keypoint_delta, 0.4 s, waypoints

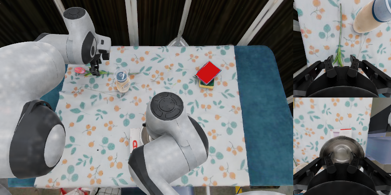R 50 688 121, 1 100 -2, 1 -2 -100, 62. L -223 768 462, 0 100 -1, 1 -1 -100, 60. Camera 843, 1 93 37, 100 -1 0

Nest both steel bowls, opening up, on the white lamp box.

R505527502496499527497502481 L500500500
